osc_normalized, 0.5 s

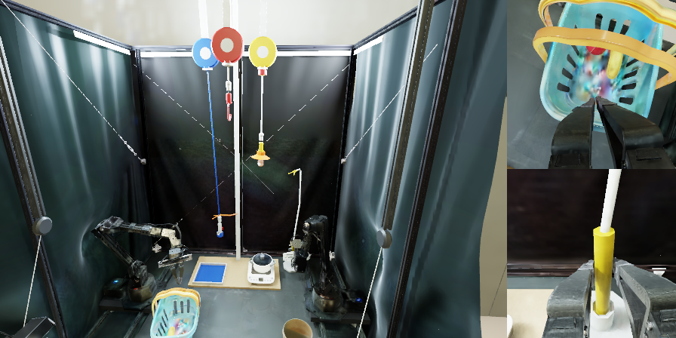R 318 -333 130, 99 7 -11, 7 -100 2, 18. L -90 230 207, -56 -28 -78, -45 89 0, 0. Camera -999 -168 1026, 96 6 -28, 6 -100 1

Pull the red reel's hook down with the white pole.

[-0.082, 0.131, 0.489, -0.014, -0.028, -0.269, 1.00, 0.000, 0.000, 0.000, 0.000, 0.000, 0.000, 1.00]
